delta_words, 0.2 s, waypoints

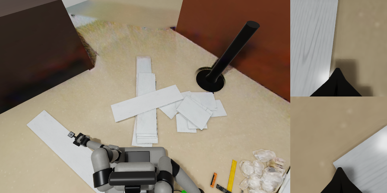R 115 1245 -475, -45 78 -43, -37 28 89, 0. L -608 1259 253, -59 73 34, 49 -1 87, 0. Camera 1331, 2 87 49, 100 -2 0

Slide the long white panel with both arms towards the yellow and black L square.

R left 28 down 13 near 21 tipnear 1 L right 1 down 16 away 5 tipnear 1 cw 3
